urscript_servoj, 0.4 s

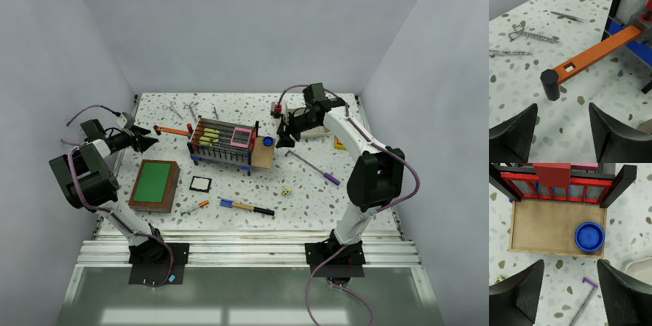R joints 12 106 92 -53 -46 -61, 380 -115 166, 11 76 -64, 99 -13 2, 59. L joints 32 111 67 -7 74 48, 431 385 114, 66 -72 -23, -74 -68 1, 55. Camera -113 11 860, 49 0 -87, 0 -100 0
servoj([0.2179, 1.8441, 1.6032, -0.9295, -0.8061, -1.0655]) # right
rq_move(81) # right
servoj([0.5521, 1.9299, 1.1708, -0.1264, 1.2838, 0.8439]) # left
rq_move(90) # left

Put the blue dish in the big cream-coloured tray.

servoj([0.2373, 1.9122, 1.6699, -0.8416, -0.7686, -0.9187]) # right
rq_move(79) # right
servoj([0.5227, 2.0945, 1.4442, -0.5157, 1.2947, 1.1447]) # left
rq_move(89) # left
